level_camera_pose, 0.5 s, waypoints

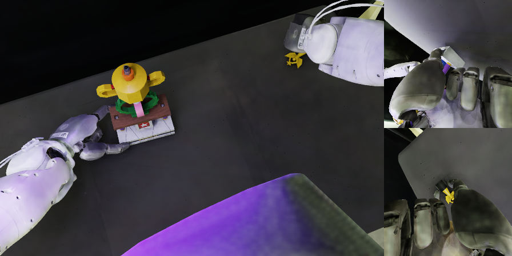R 305 766 541, 46 83 32, 62 -4 -78, 37, tips -32 -72 202, -27 -116 199, -14 -76 99, 6 -79 90, 22 -88 79. L -174 769 303, 61 77 18, -28 -1 96, 70, tips -54 58 199, -52 142 199, -18 73 100, 1 74 93, 22 80 85. Camera 789, 0 93 38, 100 0 0
R576691385546583532562496422037t500500500i500500500m500500500r500500500l500500500 L456692326561577518472499596070t500500500i500500500m500500500r500500500l500500500

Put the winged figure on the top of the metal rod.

R576692386546583532562496422000t503491497i503509497 L456692326561577518472499596027
